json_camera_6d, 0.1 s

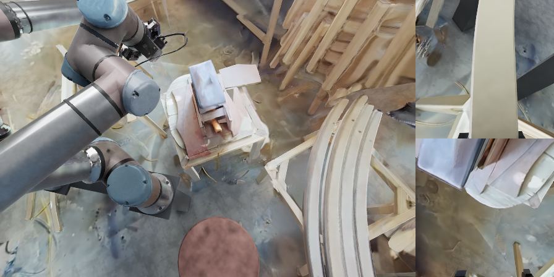R -198 -307 648, -2 -21 98, -71 69 14, 50. L -485 -362 988, 4 87 48, -77 34 -54, 41. Camera 1264, -10 -38 -92
{"right": {"position": [-0.198, -0.307, 0.648], "rotation": [0.700, 0.695, 0.164, -0.714, 0.686, 0.138], "gripper": 0.050}, "left": {"position": [-0.485, -0.362, 0.988], "rotation": [0.632, 0.351, -0.691, -0.774, 0.337, -0.536], "gripper": 0.041}}

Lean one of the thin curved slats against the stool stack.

{"right": {"position": [-0.247, -0.319, 0.731], "rotation": [0.926, 0.324, 0.194, -0.354, 0.923, 0.152], "gripper": 0.050}, "left": {"position": [-0.391, -0.352, 0.928], "rotation": [0.820, 0.076, -0.568, -0.565, 0.274, -0.779], "gripper": 0.001}}
